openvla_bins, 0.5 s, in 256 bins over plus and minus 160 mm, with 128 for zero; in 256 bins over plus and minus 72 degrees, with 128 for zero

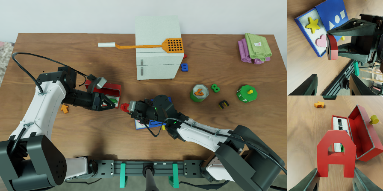R -57 59 695, -87 -13 48, 21 -97 13, 35. L -136 39 636, 77 24 59, 61 0 -79, 36. Camera 794, 1 -34 -94

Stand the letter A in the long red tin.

128 128 128 128 128 128 82 128 128 128 128 128 128 101
